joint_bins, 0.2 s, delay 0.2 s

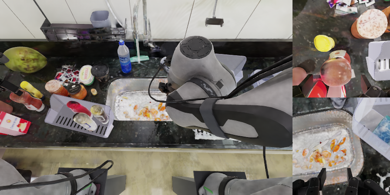R joints 16 -12 13 -157 -10 154 47, 390 -113 310, 21 -3 -98, -17 -99 -1, 44. L joints -33 -6 73 -137 6 135 50, 379 619 334, 2 -3 -100, -27 -96 2, 88. Camera 74 -3 863, 47 2 -88, 2 -100 -1

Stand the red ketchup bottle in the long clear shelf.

128 128 128 128 128 128 128 127 130 140 126 128 110 131 140 255
